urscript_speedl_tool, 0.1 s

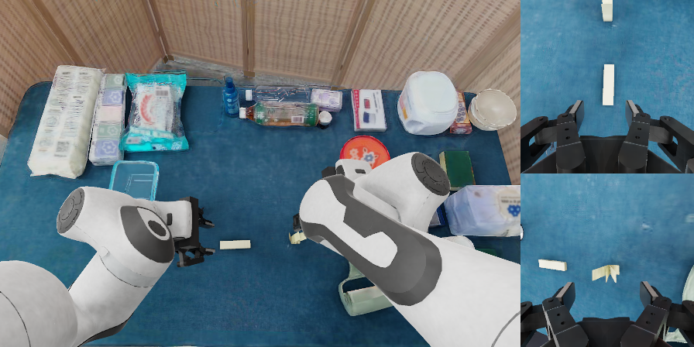R 131 730 157, -34 94 -3, 94 34 7, 74. L -107 755 135, 49 87 4, 8 0 -100, 48. Camera 844, 2 93 36, 100 -2 0

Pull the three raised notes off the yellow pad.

halt
